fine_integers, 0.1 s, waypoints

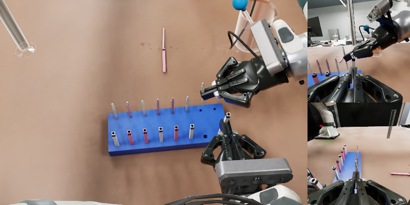R 405 -75 96, -15 89 -43, 99 15 -4, 4. L 326 -109 89, 98 11 -17, 10 -99 -8, 6. Camera 6 0 706, 52 6 -85, 5 -100 -5
40499,-7456,9567,-14044,-15970,-8384,359,32599,-10912,8911,-23133,-408,-19411,648

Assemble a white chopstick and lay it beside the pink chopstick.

38385,-8526,12121,-14924,-16822,-5776,0,32643,-10446,10795,-22585,2445,-18196,0
